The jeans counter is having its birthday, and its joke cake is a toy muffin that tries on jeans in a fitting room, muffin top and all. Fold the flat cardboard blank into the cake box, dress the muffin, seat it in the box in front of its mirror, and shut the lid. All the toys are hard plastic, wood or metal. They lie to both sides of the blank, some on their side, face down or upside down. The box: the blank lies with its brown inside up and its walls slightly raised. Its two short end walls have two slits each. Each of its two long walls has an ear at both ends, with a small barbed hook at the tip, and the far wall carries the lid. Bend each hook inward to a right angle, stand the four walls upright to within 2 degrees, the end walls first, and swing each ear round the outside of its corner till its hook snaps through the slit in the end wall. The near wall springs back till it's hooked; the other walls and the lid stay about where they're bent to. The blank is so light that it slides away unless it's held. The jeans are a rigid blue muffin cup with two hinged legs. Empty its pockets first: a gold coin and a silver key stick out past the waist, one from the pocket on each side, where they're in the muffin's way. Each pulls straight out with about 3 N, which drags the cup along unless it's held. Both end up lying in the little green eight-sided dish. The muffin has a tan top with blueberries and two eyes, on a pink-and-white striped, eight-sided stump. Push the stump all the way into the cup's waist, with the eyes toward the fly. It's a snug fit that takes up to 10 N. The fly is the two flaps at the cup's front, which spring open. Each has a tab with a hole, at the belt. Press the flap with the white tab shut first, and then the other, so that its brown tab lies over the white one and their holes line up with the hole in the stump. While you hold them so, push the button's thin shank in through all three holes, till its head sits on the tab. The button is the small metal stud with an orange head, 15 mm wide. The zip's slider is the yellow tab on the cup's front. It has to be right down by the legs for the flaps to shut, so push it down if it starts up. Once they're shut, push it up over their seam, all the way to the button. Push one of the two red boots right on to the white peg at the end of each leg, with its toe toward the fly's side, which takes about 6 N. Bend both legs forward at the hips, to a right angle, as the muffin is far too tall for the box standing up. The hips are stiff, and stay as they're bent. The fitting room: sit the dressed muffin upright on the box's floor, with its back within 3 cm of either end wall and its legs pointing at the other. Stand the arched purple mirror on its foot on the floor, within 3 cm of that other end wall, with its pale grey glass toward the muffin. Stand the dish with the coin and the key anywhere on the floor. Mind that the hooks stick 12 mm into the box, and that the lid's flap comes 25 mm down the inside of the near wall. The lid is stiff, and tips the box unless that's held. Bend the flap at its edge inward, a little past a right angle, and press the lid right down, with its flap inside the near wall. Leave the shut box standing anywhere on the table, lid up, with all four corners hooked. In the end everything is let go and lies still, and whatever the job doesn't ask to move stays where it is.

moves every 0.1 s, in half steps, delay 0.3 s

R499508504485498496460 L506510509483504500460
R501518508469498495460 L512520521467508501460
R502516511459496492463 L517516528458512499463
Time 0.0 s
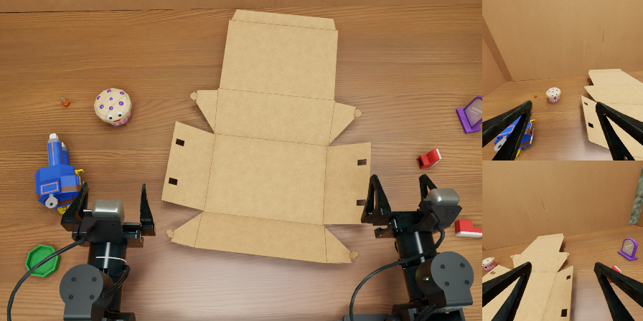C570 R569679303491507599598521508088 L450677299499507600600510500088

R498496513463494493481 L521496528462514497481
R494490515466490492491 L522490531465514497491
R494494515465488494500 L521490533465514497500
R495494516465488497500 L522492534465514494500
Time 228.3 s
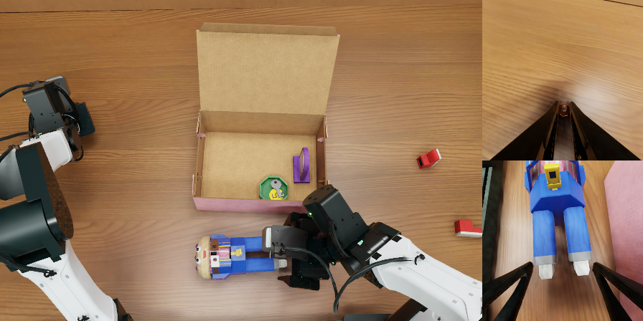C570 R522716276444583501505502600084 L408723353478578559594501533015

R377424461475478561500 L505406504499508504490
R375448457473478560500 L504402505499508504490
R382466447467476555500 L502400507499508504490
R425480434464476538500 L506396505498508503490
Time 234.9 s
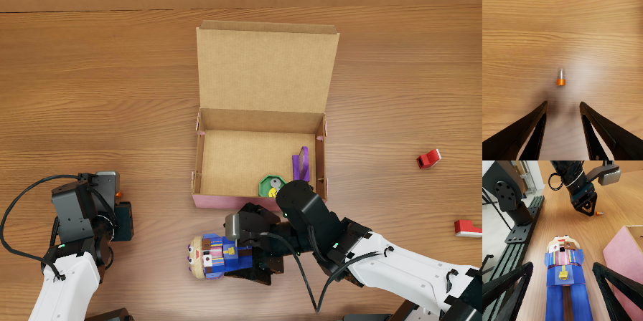C570 R496702276415551492497511599084 L439719299500583556600498503043

L487454528521500506500
L485454526521498506500
L484454525520498507500
L486460522518500506500
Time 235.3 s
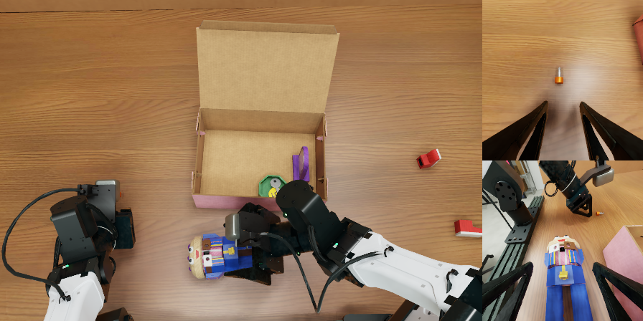C570 R496702276415551492497511599084 L440719298501579562600497502043

L490472517512500504500
L495482514508500503500
L497488510
L497488508
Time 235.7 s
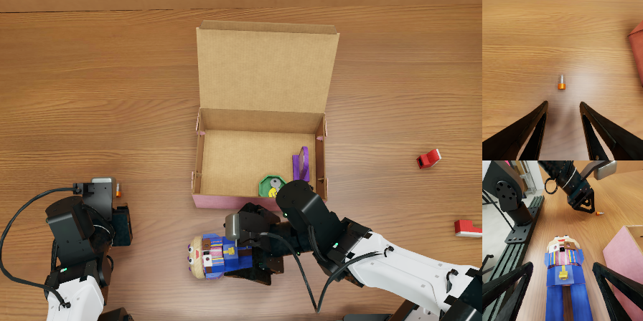C570 R496702276415551492497511599084 L439716300499575567600498503043

L497490508
L498492506
L499496502
L500500500
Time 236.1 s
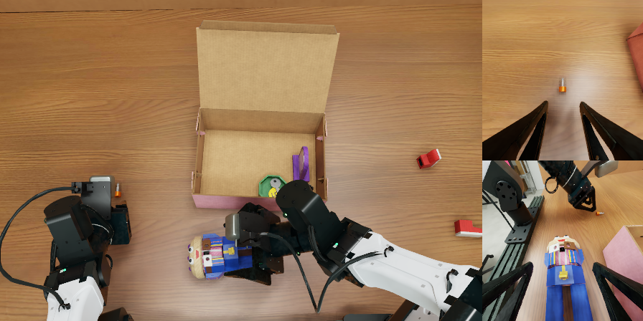C570 R496702276415551492497511599084 L438715301499573568600499503043

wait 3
L498518509500500500491
L496532515500500500491
L497548510494500498495
L502552497490500497500
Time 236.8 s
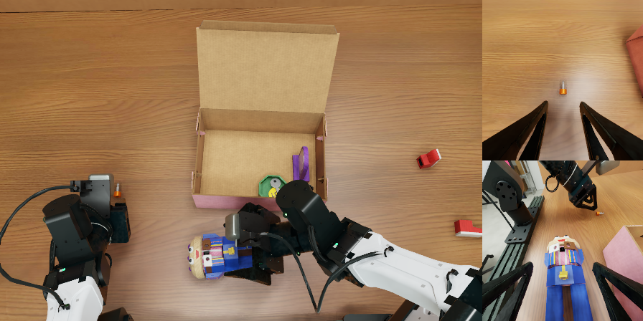C570 R496702276415551492497511599084 L438713302498572570600500503041

L505546494490500497500
L506540492492500497500
L506540492492500497500
L507534488491500498500
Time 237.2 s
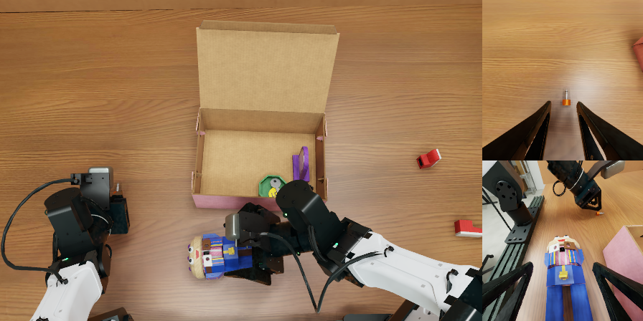C570 R496702276415551492497511599084 L436717307498570571600500503034

L509534484490500497500
L507532490492498497500
L506534495492498497500
L506532492492498497500
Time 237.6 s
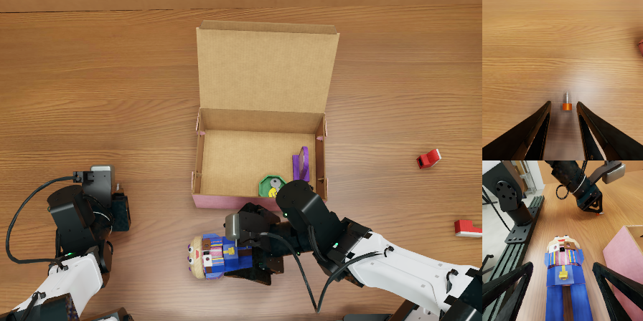C570 R496702276415551492497511599084 L436719309498571571600500502034

L504524488492498497500
L504516488494496498500
L504514488494496498500
L502514487494496498500
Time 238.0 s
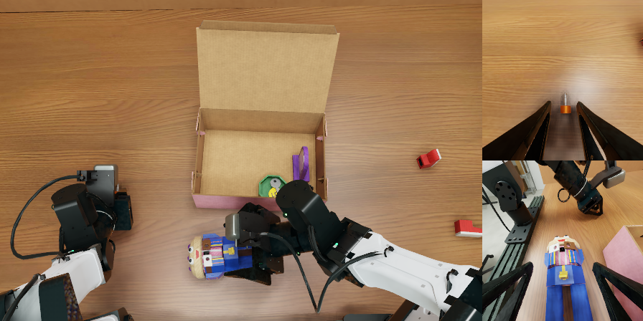C570 R496702276415551492497511599084 L437722310499571570600500501034

L501514488495496496500
L501514488
L502514487
L503512490
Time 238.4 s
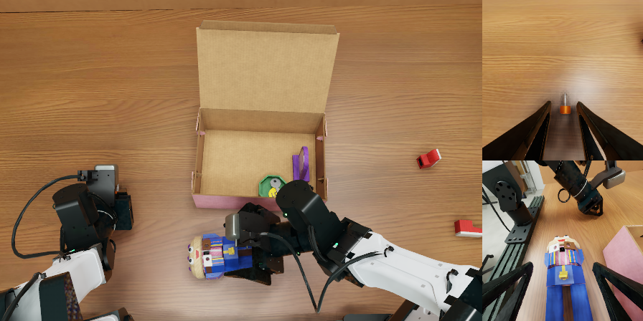C570 R496702276415551492497511599084 L437722310499571570600500501034

L502510491
L501506496
hold
hold
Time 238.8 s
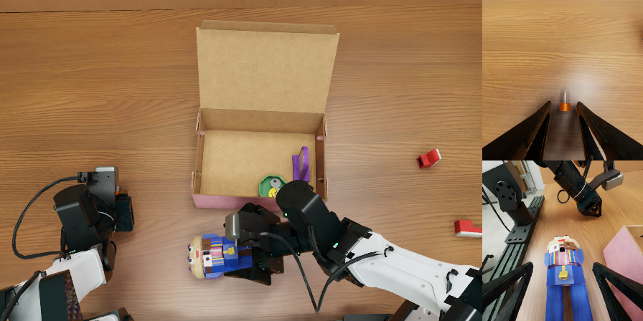C570 R496702276415551492497511599084 L437723309499573569600499502034

hold
L500500493
L503500490
L503500490
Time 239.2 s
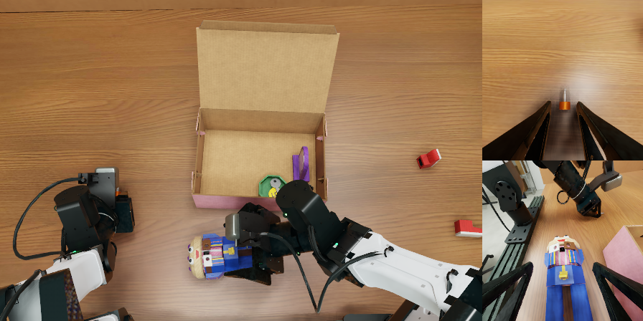C570 R496702276415551492497511599084 L437724308499573569600499503034

L504500491
L502500494
L502500494
L502500494
L504500495
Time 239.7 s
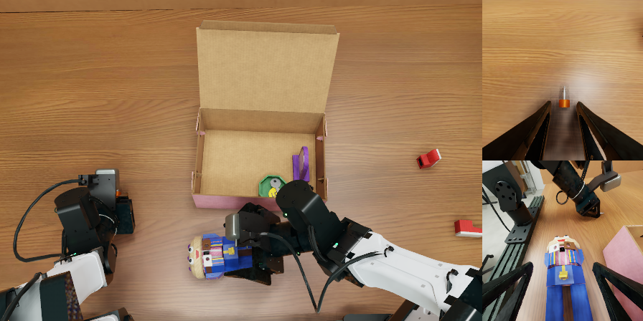C570 R496702276415551492497511599084 L438724308499572569600499503034

hold
hold
hold
hold
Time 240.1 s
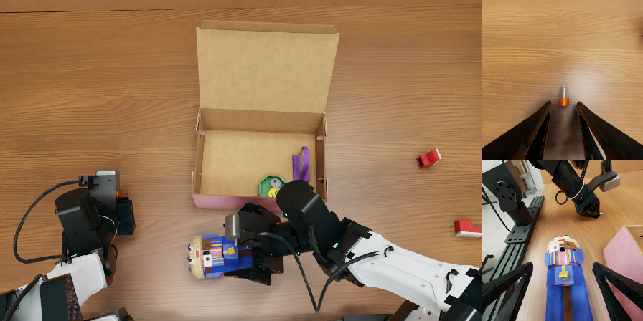C570 R496702276415551492497511599084 L438724307499572569600499503034

hold
L500500500499500502465
L500500500499500502465
L499500502500502500487
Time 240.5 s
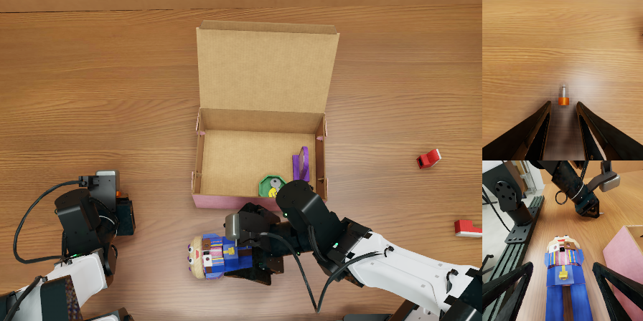C570 R496702276415551492497511599084 L438724307499573569600499503034

L500500503500502500487
L502500501500502500487
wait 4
R488504499499494504490 L502470501
R477508500500488510490 L502440501
R477518498498486509495 L502418507503494490490
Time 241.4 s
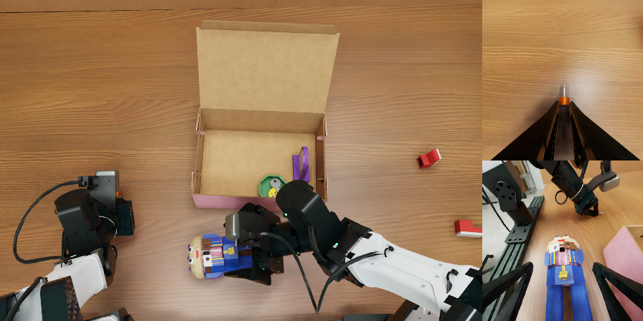C570 R496702276415551492497511599084 L438724307498573568600499503014

R483528492496486505500 L501402526510486483490
R490528490498490503500 L503402530510478470490
R493530492499492502500 L508408523506472462490
R497524490497494500500 L510412520502468457490
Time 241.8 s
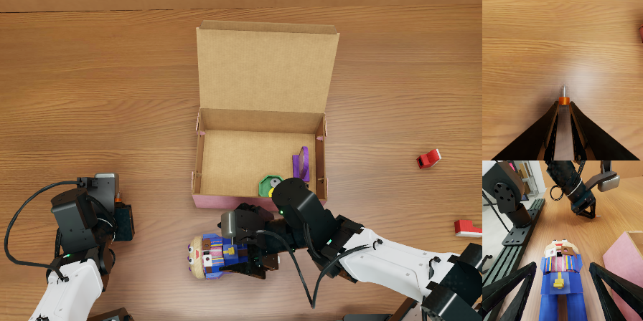C570 R493703277413548490494509599074 L439719302501579562600496504014

R501520488497494498500 L507410520503464455490
R502514487498494499500 L508412519503462455490
R502512487498494499500 L511416516501462456490
R502512487497494498500 L513422512499460454490
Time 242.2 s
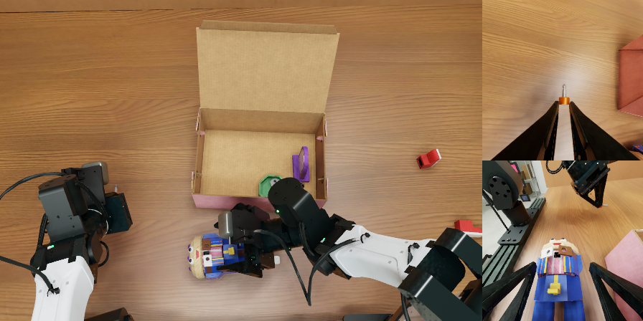C570 R491706277412547489492509599074 L441709302507581558597480516014

R502512487496494499500 L517426510498460456490
R501512488 L521432506496460455490
R502508491 L525434504495462456490
R502504494 L533440499493464455490
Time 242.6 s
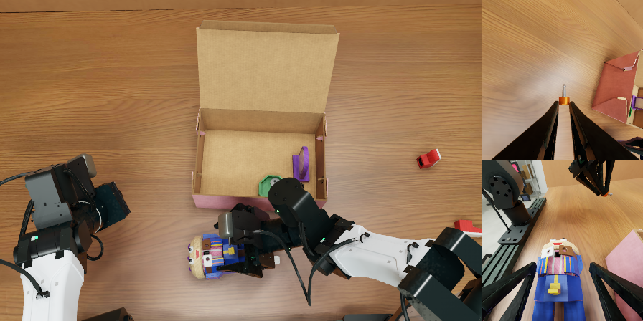C570 R491706277412547488491509599074 L444700301515583553586463534014

R501502496 L540444497492468454490
R502502497 L548452493487470453490
R502504497 L552458491486472455490
R502504497 L557464487483472455490
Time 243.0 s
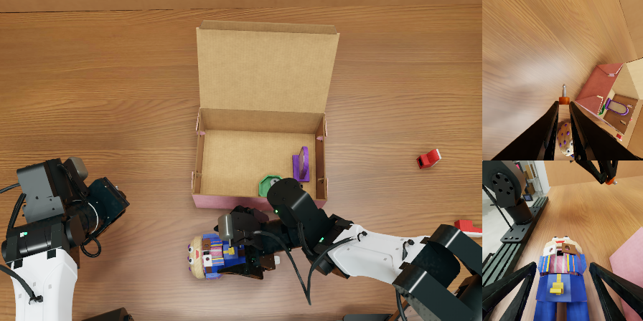C570 R492707276413547486490510599074 L448694298523585548569451553014

R501504498 L559468484481472456490
R502504497 L560470483477474458490
R501504498 L562470481475474459490
L562472481474474461490
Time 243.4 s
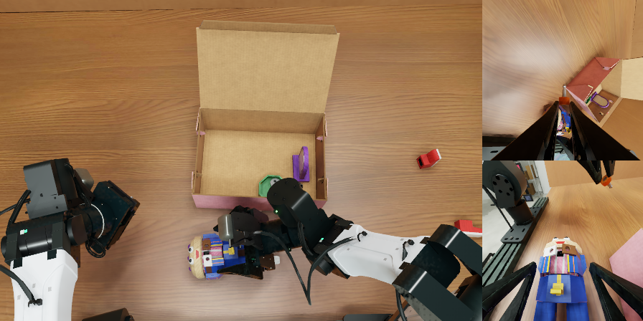C570 R491707276413546486489510599074 L456692293535585540551447568014

L563474479470474463490
L562474477466476465490
L564474475463476465490
L564476478459476467490
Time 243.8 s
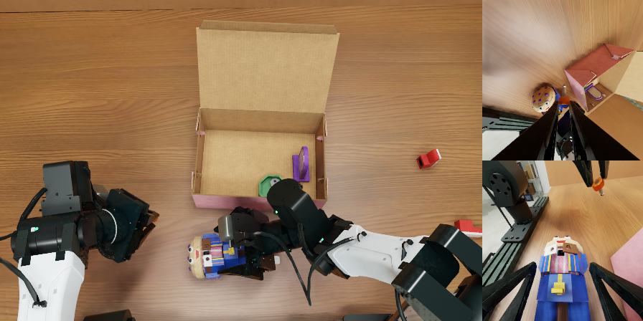C570 R492707276413547485489511599074 L465691287547583529534452581014

L564478478457478471490
L544480488470482477490
L539482491472482481490
L539486491470486483490
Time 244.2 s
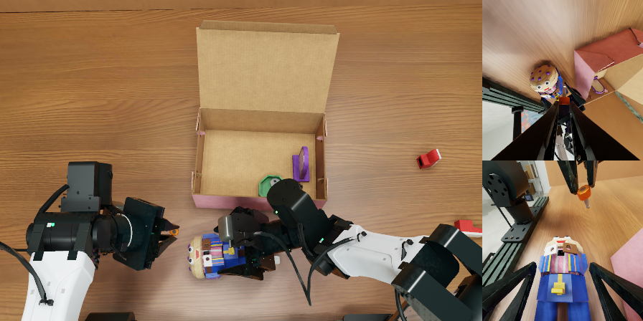C570 R492707276413547485489511599074 L475691281556581516522467592014

L541490488469488485490
L528488496480488487490
L524488498483488490490
L522492497484490491490
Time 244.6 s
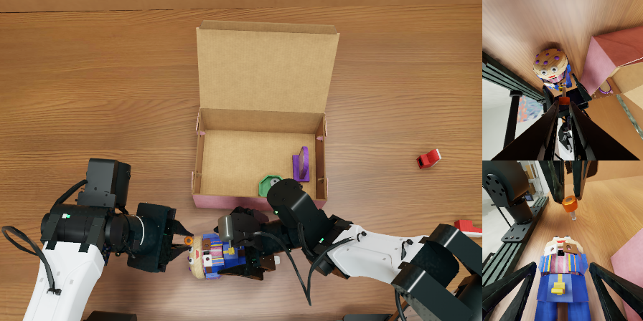C570 R492707276413547485489511599074 L481691278562579505515482597014

L524496495482492491490
L521498496483492492490
L521500496483492492490
L521500496483492492490
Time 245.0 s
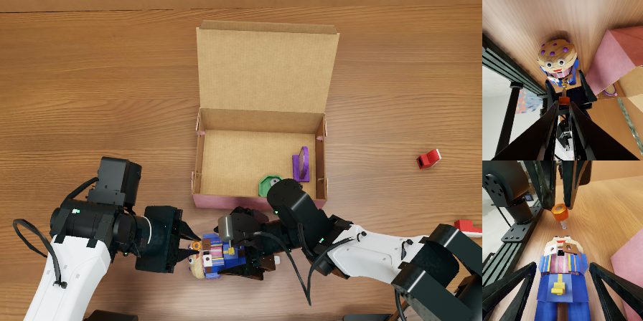C570 R492707276413547485489511599074 L484691276564577500512490599014

L520502497483492492490
L516502499488492493490
L512500501494494495490
L508500499496496495490
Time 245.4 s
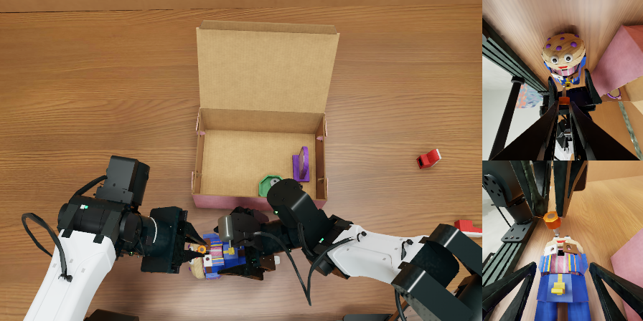C570 R492707276413547485489511599074 L486692274565576495510498600014

L507500500496496495490
L507500500496496495490
L506498502498496496490
L506498499
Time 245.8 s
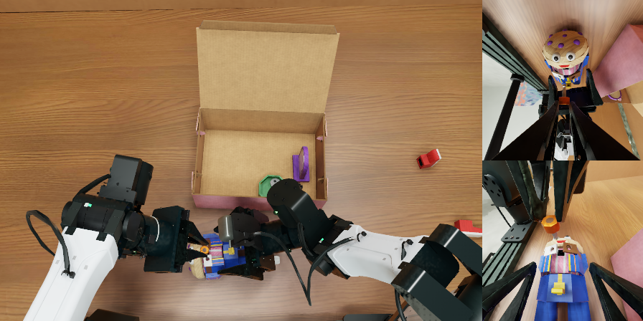C570 R492707276413547485489511599074 L487692274566575494508501600014

hold
hold
hold
hold
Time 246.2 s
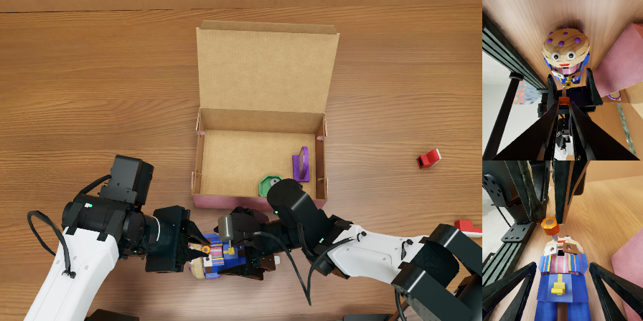C570 R492707276413547485489511599074 L488692274567574494507502600014

hold
R502500501501502498495
R500500500501502498495
R500500500500500500490
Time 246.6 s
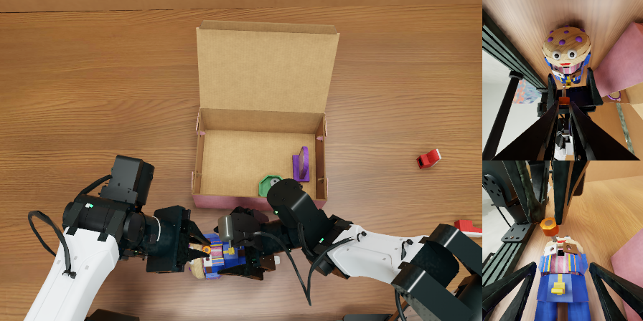C570 R492707276413547485489511599074 L488692274567574494506502600014

R500498500500500500490
R502498501500500500490
R502498501502500501490
R502498501502500501490
